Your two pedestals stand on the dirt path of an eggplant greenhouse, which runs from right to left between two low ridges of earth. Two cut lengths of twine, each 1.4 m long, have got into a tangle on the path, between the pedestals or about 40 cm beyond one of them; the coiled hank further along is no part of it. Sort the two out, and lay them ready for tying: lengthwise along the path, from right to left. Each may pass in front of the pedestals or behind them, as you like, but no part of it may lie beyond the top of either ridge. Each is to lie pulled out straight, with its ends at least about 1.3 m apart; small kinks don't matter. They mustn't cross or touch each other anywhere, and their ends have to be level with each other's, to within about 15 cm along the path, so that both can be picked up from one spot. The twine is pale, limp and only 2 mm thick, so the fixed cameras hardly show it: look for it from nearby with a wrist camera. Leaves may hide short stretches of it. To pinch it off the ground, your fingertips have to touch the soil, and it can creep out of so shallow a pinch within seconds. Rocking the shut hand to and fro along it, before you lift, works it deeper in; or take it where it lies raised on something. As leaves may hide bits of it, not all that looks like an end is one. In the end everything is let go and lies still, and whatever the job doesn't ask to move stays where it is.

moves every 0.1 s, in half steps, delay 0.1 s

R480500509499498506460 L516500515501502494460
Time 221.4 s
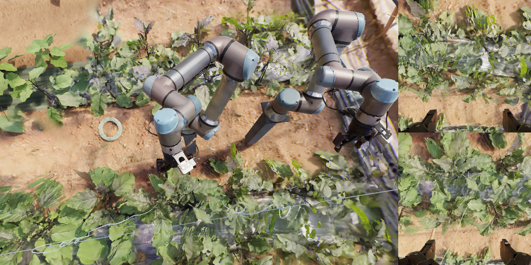C573 R479720262507588453599500515087 L659720294508588452598501518088

R460502517499498514460 L533502529503502486460
R416502537497494528460 L568504561507506473460
R380504555497492540490 L600506588512508459490
R340506574498490553460 L631508618516510448460
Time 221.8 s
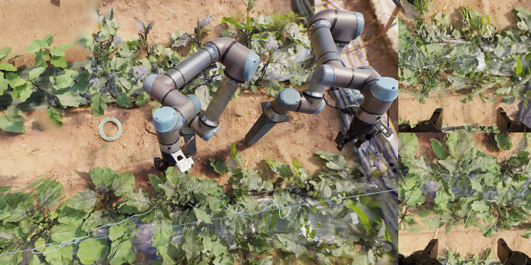C573 R474721264503588452599505516074 L663720297512588453598495517067

R313508589499488563460 L653508640520512439460
R301512608504488568460 L659514662524514435461
R295516621507488572462 L661518676530514434461
R300524634513486572464 L650526689536514436472
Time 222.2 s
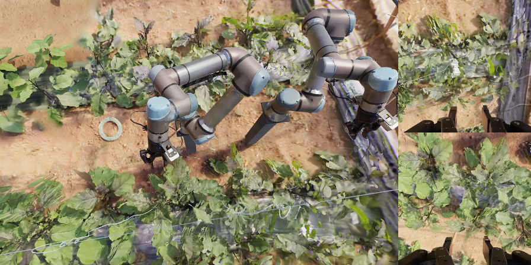C573 R453721274484586451593529521040 L680721313531586459595471511030

R306530645519486573474 L640532699542514437486
R316538657526488570488 L626538707547514442500
R325544667532488569500 L615544713551512444500
R337548667535490565500 L601546710552512451500
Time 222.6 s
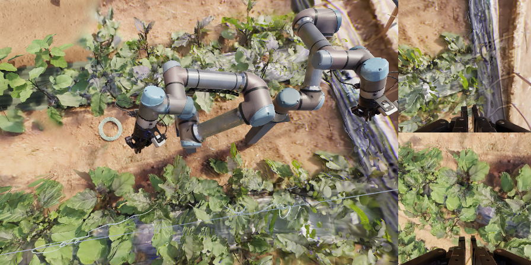C573 R429725291462580455579554528009 L697725336551581470584446499008

R347548667537490562500 L592548706553510455500
R369544649535492553500 L578542683548508460500
R386540633532494547500 L565538663545506468500
R412530604526496535500 L550530627535504474500
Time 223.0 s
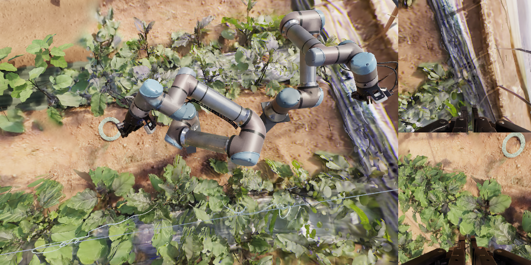C573 R410730310443574464562567540009 L709730360565574484572433482008

R434524579520498526500 L537522596526502480500
R458514551513498517500 L523514563516502489500
R474508530508498510500 L513508537509502494500
R487504516505500505500 L507504520505500497500
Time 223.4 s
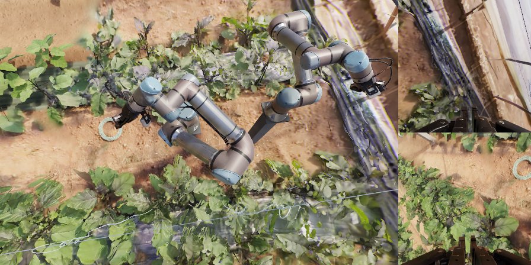C573 R402733321435570469553570547009 L714733373572569492565430473008

R493502507 L502502509
R497502504 L501502504
hold
hold
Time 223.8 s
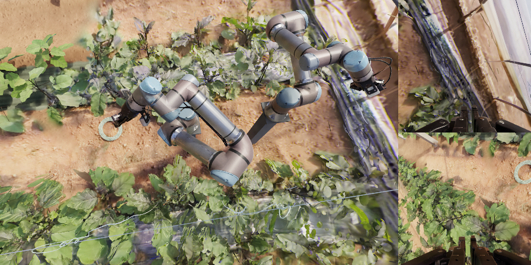C573 R400734322434569470552571548009 L714734375572569493565429471008

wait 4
R495516505502498498500 L501510516502500498500
R490532510505496497500 L502522531506500499500
R480570523509494494500 L506548566513500498500
R471602533514492490500 L507570595517500497500
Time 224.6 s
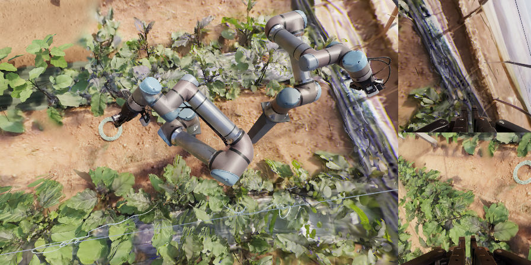C573 R400736323435570471552570549009 L715735376573569494564429471008

R463636544521490488500 L509592628523500496500
R456660551523488486500 L511608650527500497500
R453676556525488484500 L512618665529500495500
R451684558528486483500 L514624676531500496500
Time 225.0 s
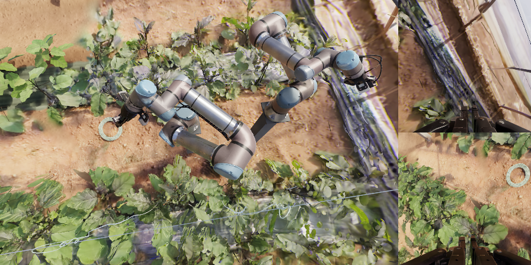C573 R396750328439575474553563556009 L716745390573568500564431465008

R451682556526486482500 L514622676531500496500
R453678554526486482500 L513618673531500496500
R458658549521488486500 L508606654527498495500
R466640542519488487500 L505594635525498497500
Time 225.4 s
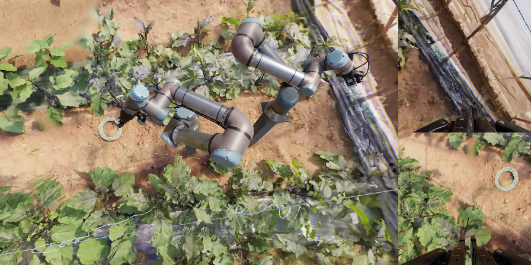C573 R389772335446582479554553565009 L718760410574566509563435457008

R473608534514490490500 L503572604519498497500
R481582525512492492500 L502556580514500499500
R487554516507496495500 L499536551508500499500
R492532509505498497500 L498522530
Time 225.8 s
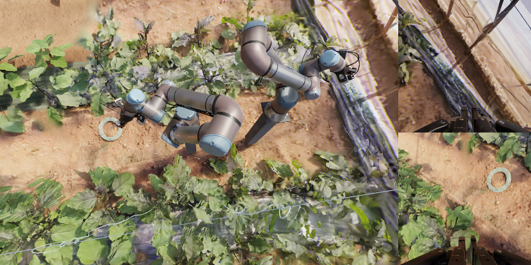C573 R386786339451585482554546571009 L719769424575564515562438452008

R495516505 L499514516
R498508502 L501508508
L500504502
L500504500
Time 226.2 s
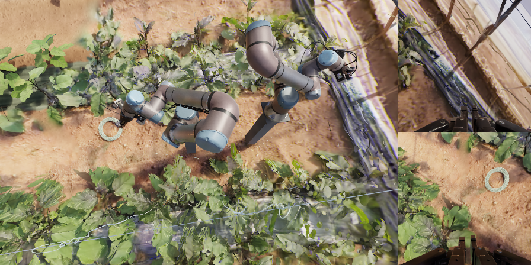C573 R385789340452586483554544572009 L719771427575564516562439451008

hold
hold
hold
hold
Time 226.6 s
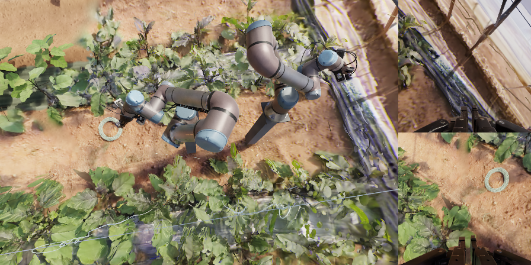C573 R385790340452586483554544572009 L719771427575564516562439451008

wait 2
R499520504502498498500 L502520502501502504500
R499540508505496497500 L501542504501502508500
R497586518510492492500 L502588511503506517500
R493624525512488488500 L503628515503508525500
R492666533515484483500 L503670519504510533500
R491694537518480481500 L502700523503514539500
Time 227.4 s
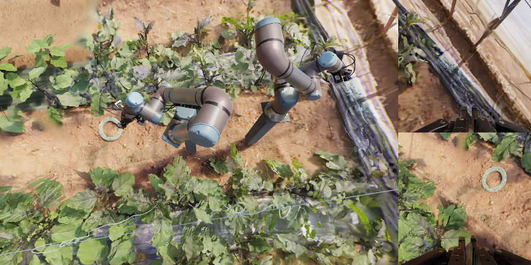C573 R384798342455588485553540575009 L719780428571569515565444449008

R493714539520478477500 L502720525502514543500
R492726541520476477500 L502732525502516545500
R494730542520476477500 L499738526502516545500
R496734542519476477500 L500738524502518543500
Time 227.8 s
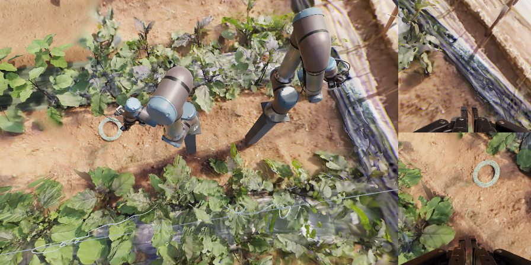C573 R383823347464593488549529582009 L720806430559580512571456444008

R498736542519476477500 L498740524502518543500
R501736541517476477500 L496742524501518541500
R505738540516476479500 L492742521501518539500
R507738538514476480500 L488742520499518536500
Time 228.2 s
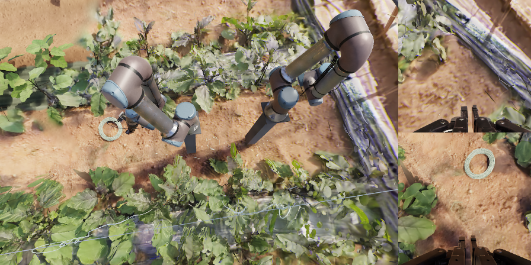C573 R382851352474596492543518588009 L720834433544589509573470439008

R512738537513478482500 L485742517500518535500
R513738537512478482500 L481742517498516532500
R518738536511480484500 L479742514498516530500
R522738535509480485500 L475742512499516528500
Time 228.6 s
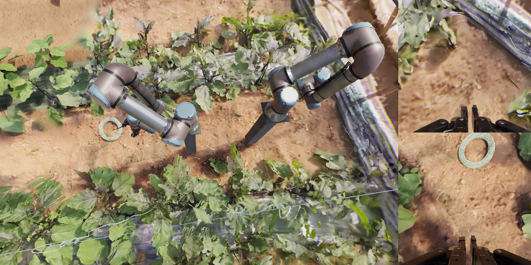C573 R382879357483598496535510593009 L719863435531595506572481433008

R524738533507480485500 L472742511500516524500
R529738532506480487500 L470742509498516522500
R531736532506482489500 L466742508498514520500
R533736531504482489500 L464740506499514518500
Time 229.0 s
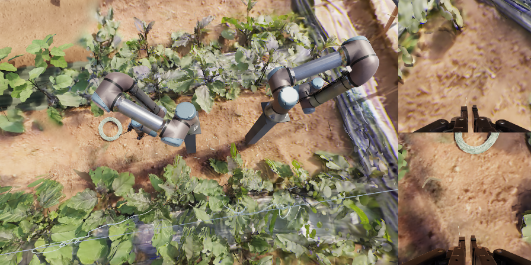C573 R385908361489599498528505596009 L716893437520598504569489429008

R535736531504482491500 L460740505499514516500
R537736529504482491500 L461738503499512516500
R539736530504482491500 L459738503499512514500
R540734528502482490500 L457738502499512514500
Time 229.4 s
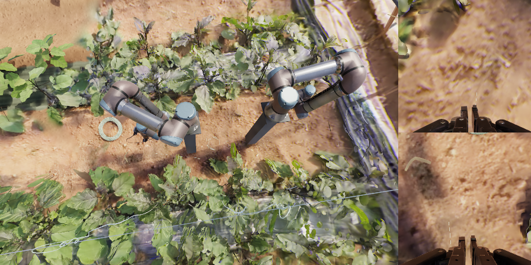C573 R389936365493600499521502598009 L712921437513599502565493425008

R538726527501484492500 L457738502499512514500
R536718525501484492500 L457738502499514514500
R532694522501486494500 L459730503499512514500
R529670520501488494500 L459724503497512514500
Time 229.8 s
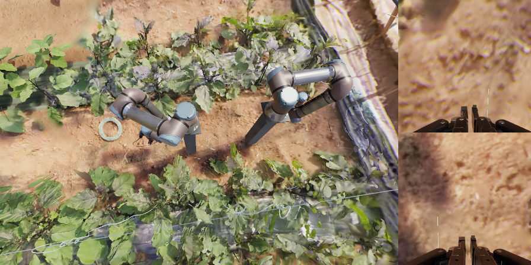C573 R393964368497600500514501599009 L708950437507600501562497421008

R524632515501490494500 L465696502498510512500
R518600512501492496500 L467674502498510510500
R513564508 L475634502499508508500
R507540505 L482602501499506506500
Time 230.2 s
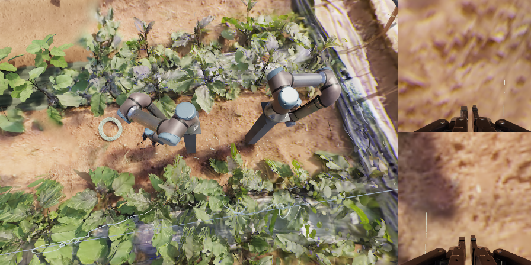C573 R396981370499600500509500600009 L703975437502600500558499419008

R506522503 L487564502
R502512500 L491538502
R502506500 L496520501
L498510502
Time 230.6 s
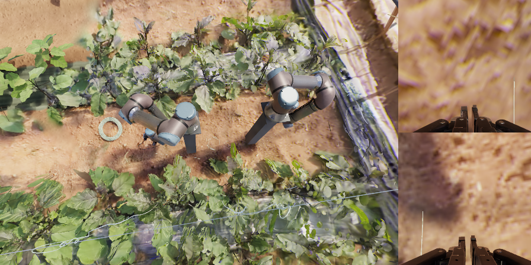C573 R396984371500600500508500600009 L702984437500600500556500417008

L498506502
hold
hold
hold
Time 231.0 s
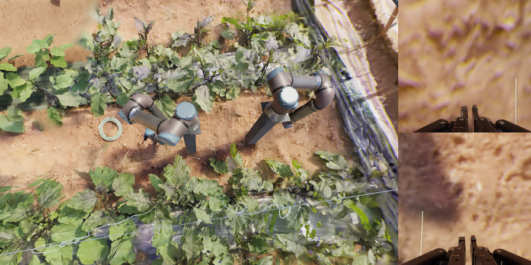C573 R396985371500600500508500600009 L701985438500600500556500417008

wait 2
R506502481 L505500487
R509504463 L511502474
R521512420 L521506443
R529516385 L528510416
R534520372 L534512394
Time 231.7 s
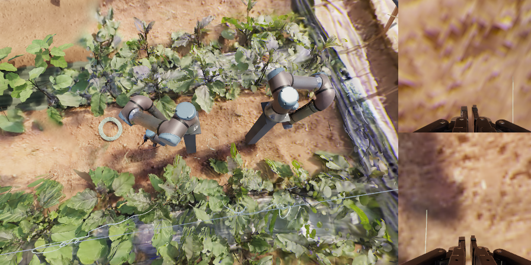C573 R397985367500600500508500600009 L703985435500600500556500417008

R534520370 L539514379
R528516393 L538514385
R524512415 L536514393
R515508444 L528512416
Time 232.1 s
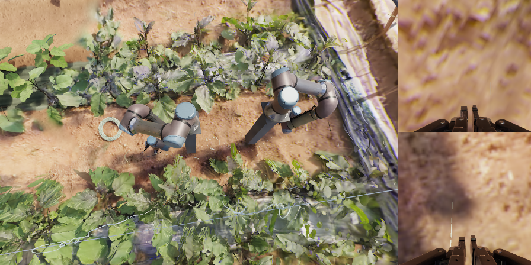C573 R401987352500600500508500600009 L707987422500600500556500417008

R508506467 L522508435
R503504482 L514506456
R502502490 L509504473
R501500496 L505502485
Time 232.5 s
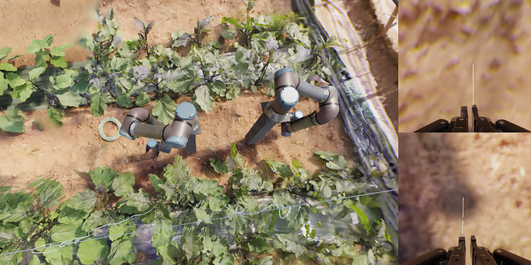C573 R403988347500600500508500600009 L710988413500600500556500417008

L503500492
L501500496
hold
hold
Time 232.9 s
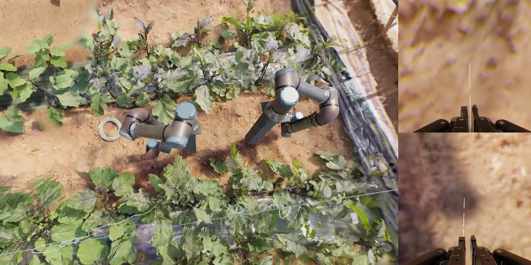C573 R403988346500600500508500600009 L710988412500600500556500417008

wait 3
R496512499 L506510503502500500500
R490522500498502500500 L511518506
R484532499 L517526507504498501500
R480538498 L519532510506498501500
R478542498 L521534510506498501500
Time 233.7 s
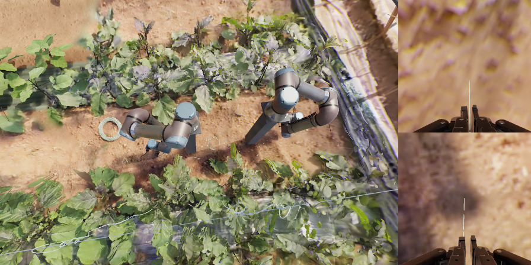C573 R402990346500600500508500600009 L711990412500600501556501417008

R480540498496502499500 L519532510506498501500
R480540498 L519532508506498501500
R480538498 L519530508
R482534499 L517528507506498501500
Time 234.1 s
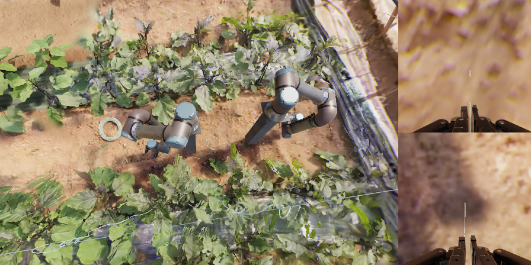C573 R400995346500600499509501600009 L713994413499600503557503418008

R482532499 L517526507
R484530499498502502500 L515524507
R486528497 L513522506504500503500
R488526498 L511520504
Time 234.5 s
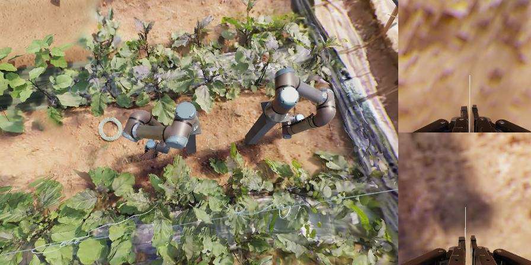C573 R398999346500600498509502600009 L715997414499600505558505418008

R488522498 L511518504
R490520500 L509516504504500501500
R490518500 L509516504
R492516499498500500500 L508514503
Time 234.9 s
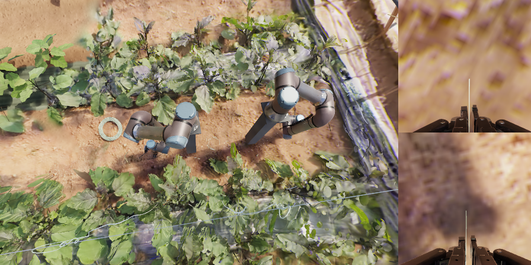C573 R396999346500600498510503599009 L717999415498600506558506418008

R494514499 L506512503
R496514499 L504512503
R496512499 L502512500
R498512500 L502512500
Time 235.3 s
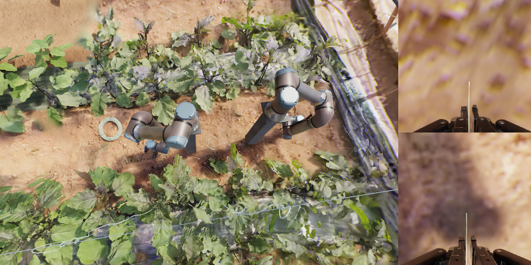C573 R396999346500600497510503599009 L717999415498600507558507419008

R498512500 L502510500
R498510500 L500510500
R498508500 L500508500
R498508500 L500508502
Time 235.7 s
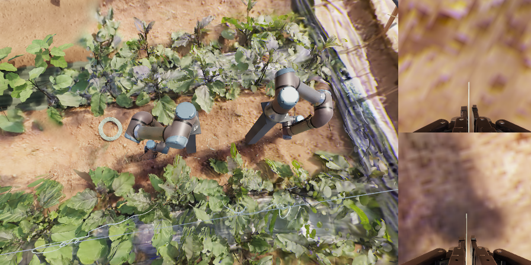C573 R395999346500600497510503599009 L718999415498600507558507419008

R498508500 L500508502
R498508498 L500508502
R498510498 L500508502
R500508498 L500506502
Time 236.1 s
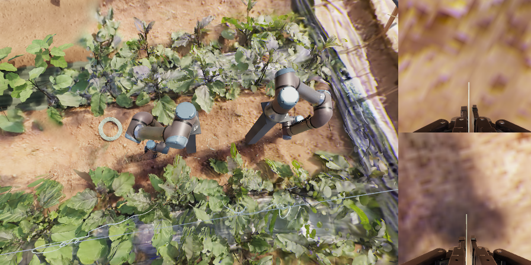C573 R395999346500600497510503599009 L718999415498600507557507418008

R500508498 L500506502
R500508500 L500506502
R498506500 L500506500
R498504500 L500506500
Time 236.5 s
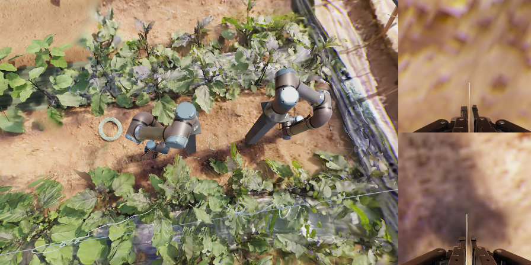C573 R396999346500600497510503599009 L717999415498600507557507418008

R498504500 L500504500
R498504500 L500504500
R498504500 L502504500
R498504500
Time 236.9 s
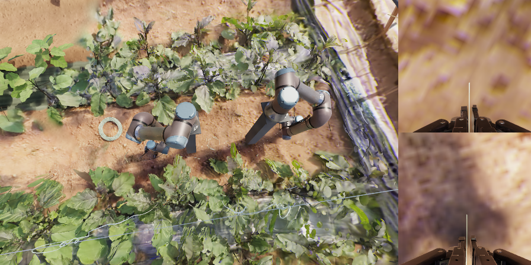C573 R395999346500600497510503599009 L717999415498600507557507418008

hold
hold
hold
hold
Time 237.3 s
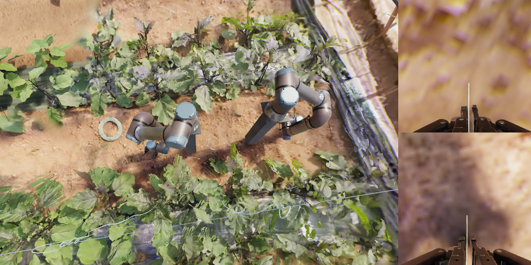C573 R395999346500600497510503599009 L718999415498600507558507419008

hold
R502500500 L498500502
R502502500 L498502502
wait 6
R498502500 L502502500
hold
hold
hold
hold
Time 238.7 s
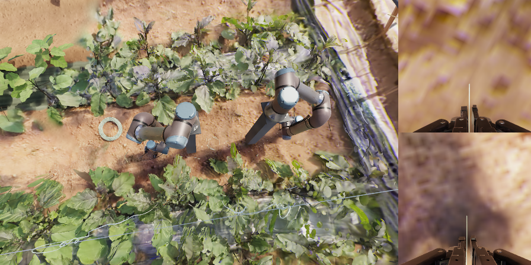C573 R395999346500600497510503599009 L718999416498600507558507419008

hold
hold
R502502500 L498502500
hold
hold
hold
hold
hold
hold
R498502500 L502502500
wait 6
R502502498 L498502500
hold
hold
hold
hold
hold
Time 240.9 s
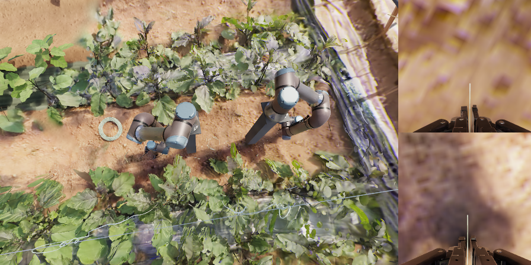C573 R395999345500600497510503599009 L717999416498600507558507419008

hold
R498502502 L502502500
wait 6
R500502500 L500502500
hold
hold
hold
hold
hold
R500502498 L500500500
R500502498 L500502500
R500502498
R500502498
R500502500
R500502500
hold
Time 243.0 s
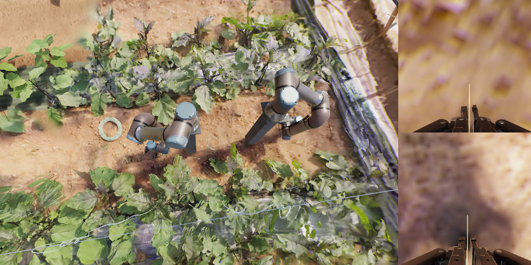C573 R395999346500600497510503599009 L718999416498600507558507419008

R500502500500500500491
R498504500500500500491 L500502500
R496504501500500500491
hold
R500500500500500500495
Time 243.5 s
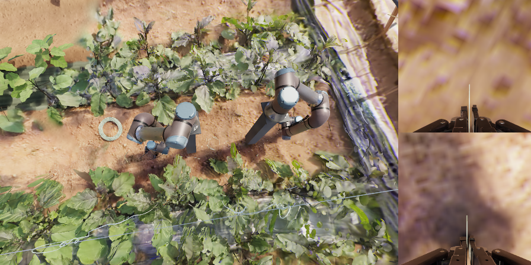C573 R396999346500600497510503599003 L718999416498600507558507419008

R500500500
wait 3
R500498500
R500496500
R500494500
R500494502
R497494504
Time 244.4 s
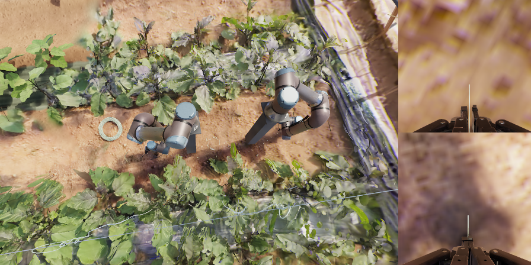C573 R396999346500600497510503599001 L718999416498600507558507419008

R497496508 L500502500
R497496508
R497498506
R495498503
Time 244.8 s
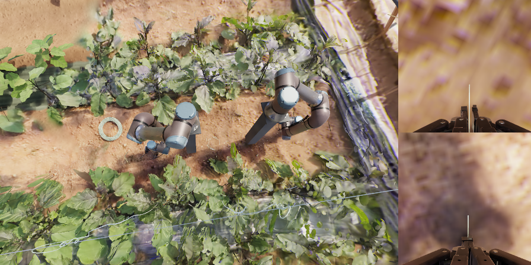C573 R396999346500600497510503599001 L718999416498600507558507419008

R495498503
R496498501
R496498501
R496498501
R496498501
hold
